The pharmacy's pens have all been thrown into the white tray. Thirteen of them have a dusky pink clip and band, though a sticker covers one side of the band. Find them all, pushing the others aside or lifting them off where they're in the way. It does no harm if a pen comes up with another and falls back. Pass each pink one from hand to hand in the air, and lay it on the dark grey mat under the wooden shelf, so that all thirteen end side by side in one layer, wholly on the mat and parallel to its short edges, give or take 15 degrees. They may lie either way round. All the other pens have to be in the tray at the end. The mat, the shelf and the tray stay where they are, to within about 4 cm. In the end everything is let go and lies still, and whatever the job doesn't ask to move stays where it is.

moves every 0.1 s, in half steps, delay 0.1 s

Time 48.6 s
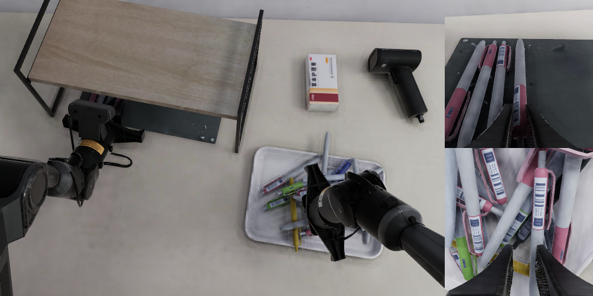C568 R540713300492598517525518405019 L443720361519538591598500479010

R503516476 L502498502500500500508
R501522478 L500500500
R501526480
R501526480494500498500
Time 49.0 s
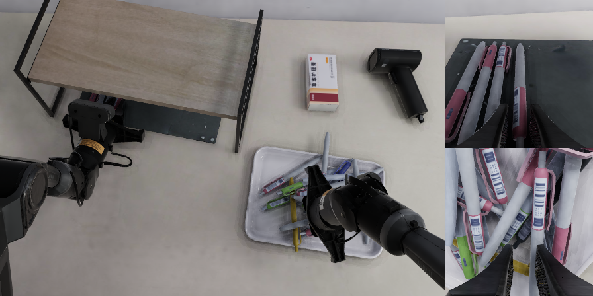C568 R540713300491598519525520405019 L443720361519538591598500479018

R501524480494500498500
R501524482494500498500
R501524480492500498500
R501524480492500498500
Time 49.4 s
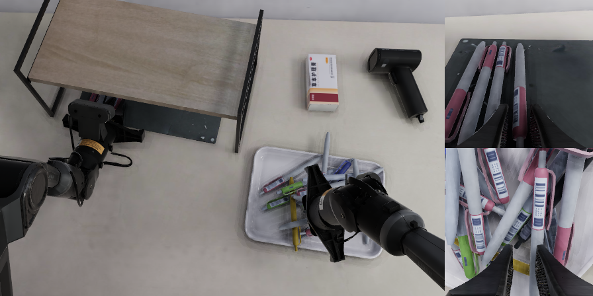C568 R540713300491598520525521405019 L443720361519538591598500479018

R501524480492500498500
R503524478492500498480
R503524478492500498480
R501524480492500498493
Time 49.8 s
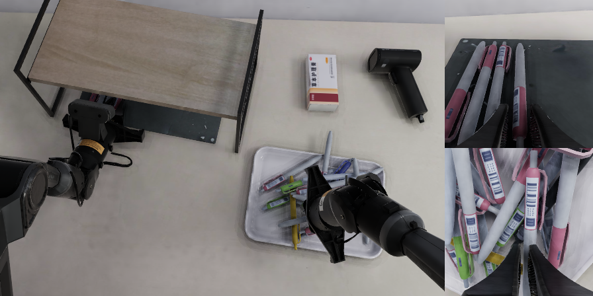C568 R540713300491598519525521405003 L443720361519538591598500479018

R501522482492500498500
R501522482492500498500
R501522482492500498500
R503512480492500498500 L497490474
R503502480492500498500 L491478448
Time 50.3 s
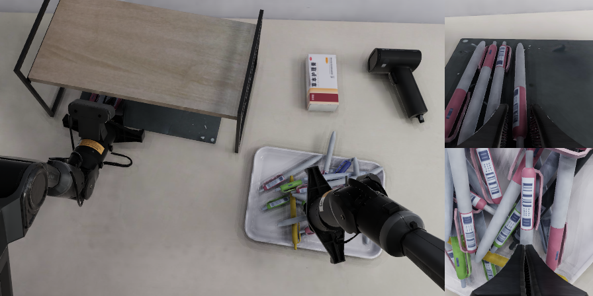C568 R540713300491598519525521405000 L443720361519538590598500479018

R503488478492500498500 L493462414
R503472478492500498500 L496446396504502498500
R503456480494498498500 L526440388506508498509
R497440488498496500500 L554442387506514498509
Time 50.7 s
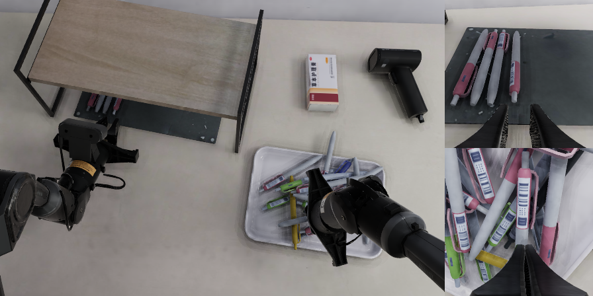C568 R541713298492598517525518405000 L442716349519540589598499479018

R490430505502484502500 L595448399506520500505
R489426513504474502500 L615456408504522500500
R485436517504462502500 L626460417506522500500
R483446519504458502500 L628462419506522498500
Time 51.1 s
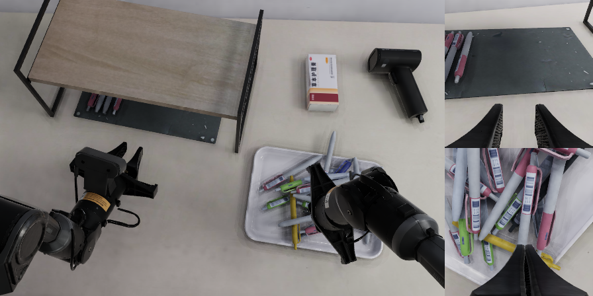C568 R541704298492598516535517408000 L458708329531540586594499466026

R483454521506454502500 L626466417506522498500
R485458523506454502500 L624466417504522498500
R485462521504458502500 L624472415502522500500
R487466519504462502500 L624474415502522502500
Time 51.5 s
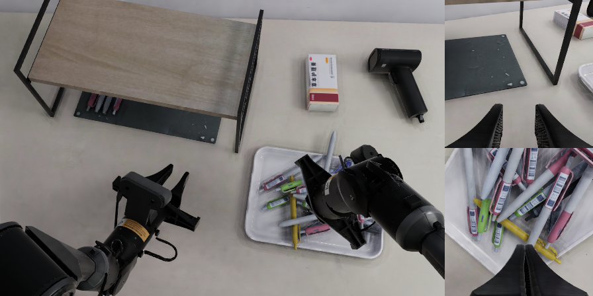C568 R539699300489598516554519418000 L479703317544536582589498454026

R489474515502470500500 L626472419502522500500
R491478513502474500500 L628468421502522500500
R492484508500484502500 L628468421502522500500
R492488504500492502500 L628470421502522500500
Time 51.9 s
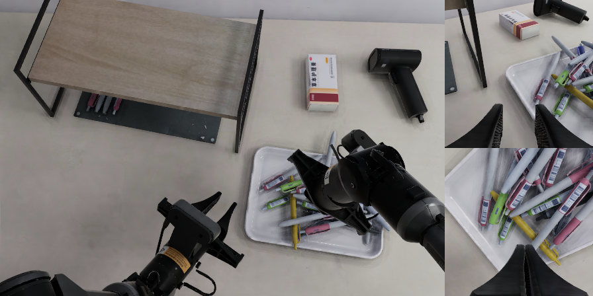C568 R538695303487598515569520431000 L503698301556536574580499440026

R494490502 L609474432502518500500
R494490500 L589480443500514500500
R494490500 L550490467500508500500
R494490500 L521498485
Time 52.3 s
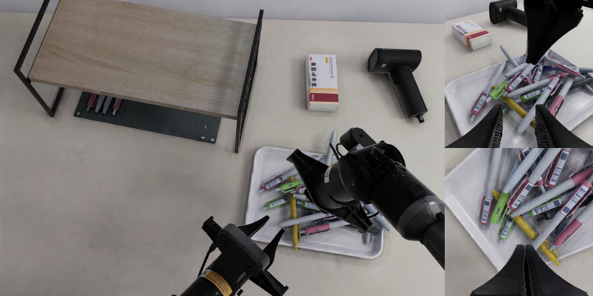C568 R538695304487598515571520432000 L520694290564535568573499432026

R494492500 L504504496
R496492502 L500504500
R498494500 L500504500
L500504500
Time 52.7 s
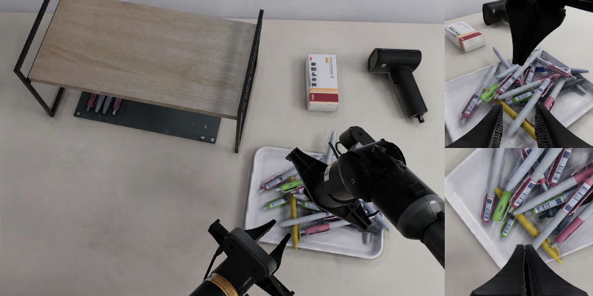C568 R537694304486598515571520432000 L523693289566535567572499430026

hold
hold
hold
hold
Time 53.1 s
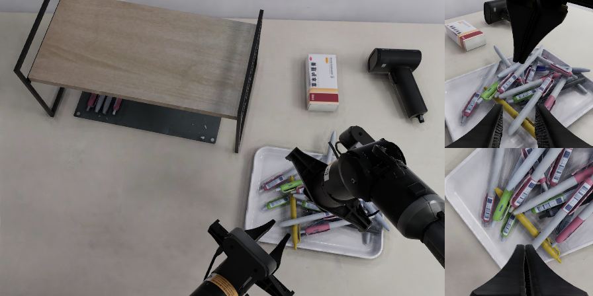C568 R537694304486598515571520432000 L523694289565535567572499431026

R499512522496508496520
R498524542493516490520
R498548574487530483513
R501568596481542475500
R505568592481540473500
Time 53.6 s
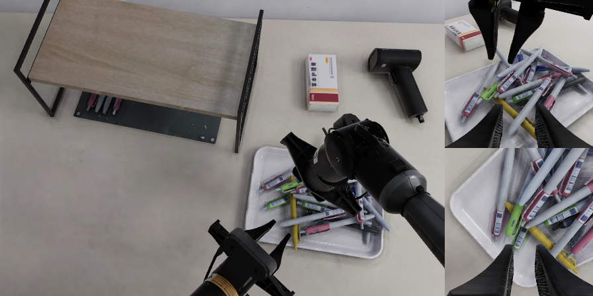C568 R535698312491599511564514425018 L523694289565535567572499431026

R508560578483536475500
R510538544489522483500
R511520517495512490500
R510510503498506494500
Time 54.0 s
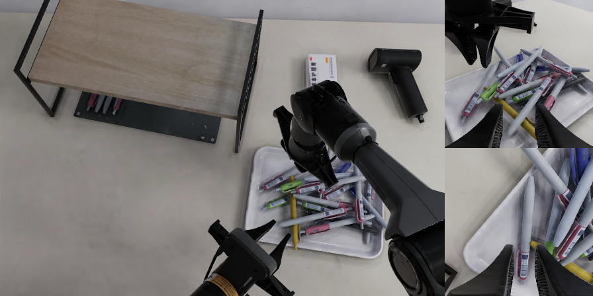C568 R535706324503600503552502415018 L523694289565535567572499431026

R510506501500504496500
R510506501
R510508501
R508508502
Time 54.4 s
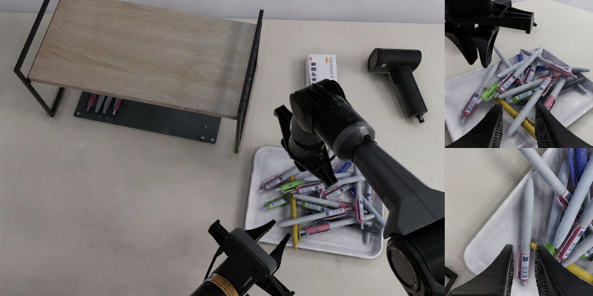C568 R535706324504600503551501414018 L523694289565535567572499431026

R506506500
R504504500
hold
hold
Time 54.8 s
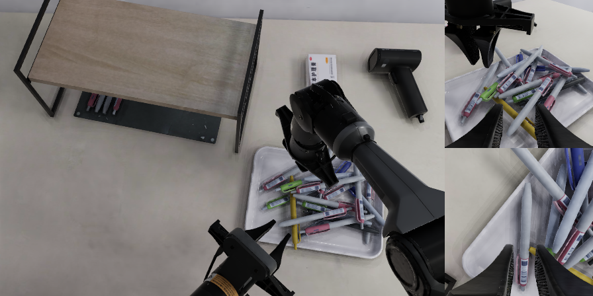C568 R536707324505600503551500414018 L523694289565535567572499431026

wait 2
R500520500
R502540500500502498500
R504558500
R504566504
R502556504
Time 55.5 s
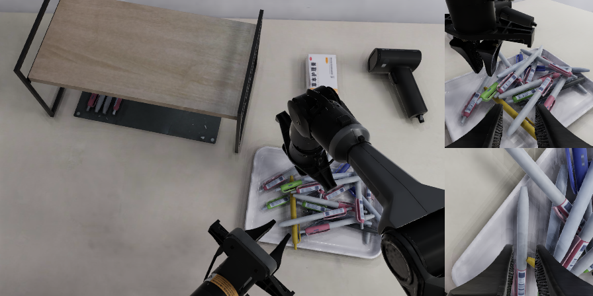C568 R537713324506600502550499413018 L523694289565535567572499431026

R502542504
R500524504
R498510504
hold
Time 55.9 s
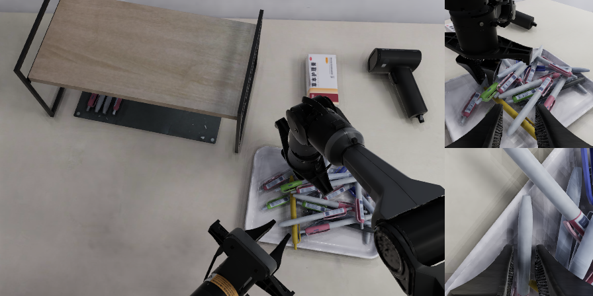C568 R537720324506600502550499413018 L523694289565535567572499431026

hold
hold
hold
R500502500500500498481
R500500498500500498481
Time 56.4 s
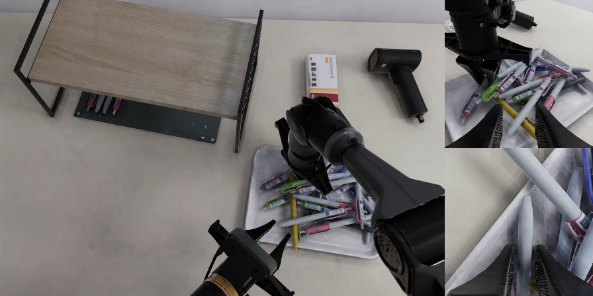C568 R537720324506600503550499413014 L523694289565535567572499431026

R500500498500500500491
R498500500500500500491
R498500500500500500491
R498472498502498502491 L498500496
R498444500504500504491 L494500492
R495410490507496510491 L487500487
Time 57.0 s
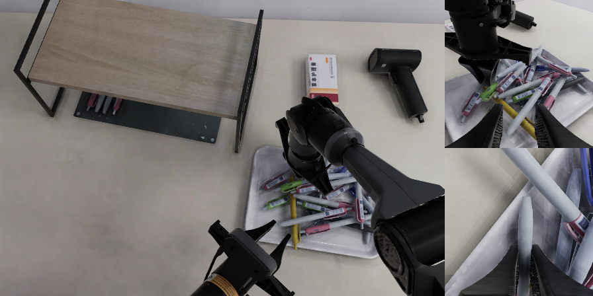C568 R537719325506600503549500413010 L523694288565535567572499430026

R495384478507492514491 L481500485
R496388434509474520491 L475496483
R498402394513460523491 L475490483
R498428386513456523491 L477486485
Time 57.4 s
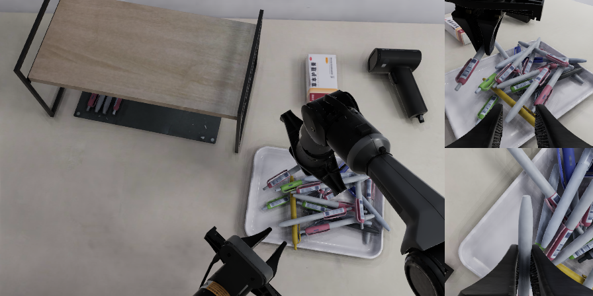C568 R538703319499600508556507417009 L521695285565537566571500430026

R493446402515458523491 L479486487
R491466444513472517491 L484488493
R489480477509484510491 L490488499
R490488497504494506491 L492488500
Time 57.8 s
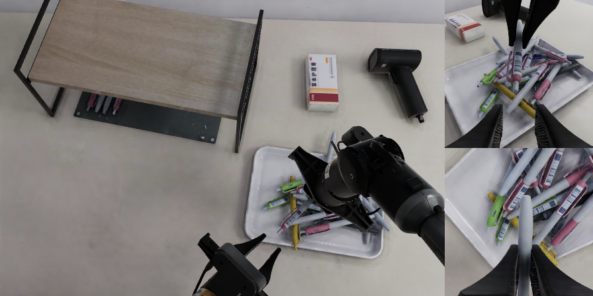C568 R538695304488598512569517430009 L519695283565537566571501430026

R490490501504498504491 L494488502
R490490501 L494490502
R492490500 L494490502
R494492500 L494492502
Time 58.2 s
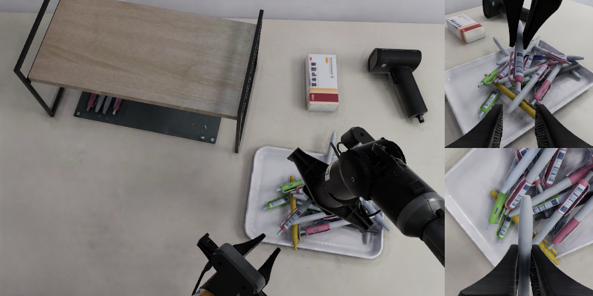C568 R538694304487598513570519431009 L518694283565536567571500430026

R496494500 L496494502
R498498500 L498498500
hold
hold
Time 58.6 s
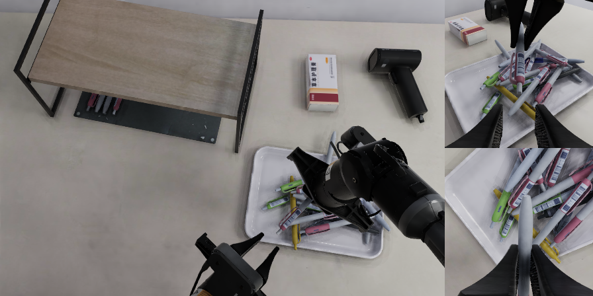C568 R538694304486598514570520432009 L518693283565535567572500430026

hold
L515500515
L530498530502502498500
L544498542
L549504545502504500500
L542508538
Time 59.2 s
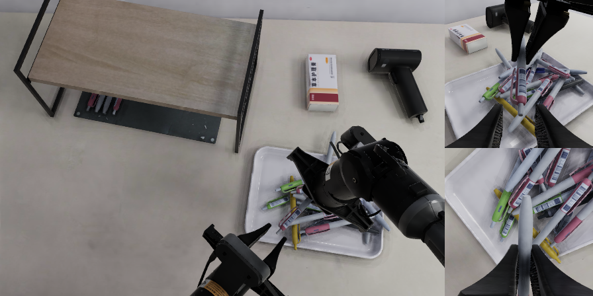C568 R537694304486598514570520432009 L522692288566532568572499431026

L534508528
L521510517
L512510507
L506510504
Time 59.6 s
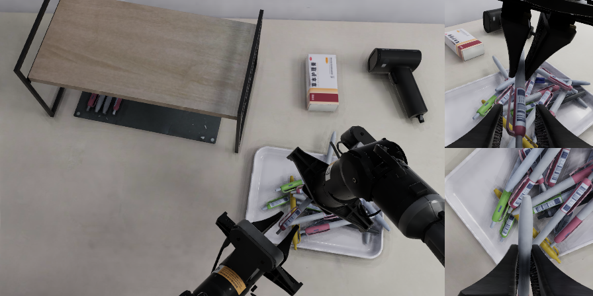C568 R537694304486598514570520432009 L526692292566532568572498431026

L506508504
L506508504
L506508504
L504506502500502502473
L502504500500500502473
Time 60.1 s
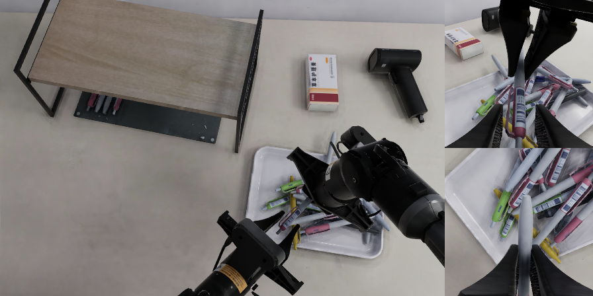C568 R537694304486598514570520432009 L527692292566533567572498430026

L502502500500500500486
L502502498500500500486
L502502498500500500486
R498498500500500500514
R498498500500500500511
R498498500500500502507
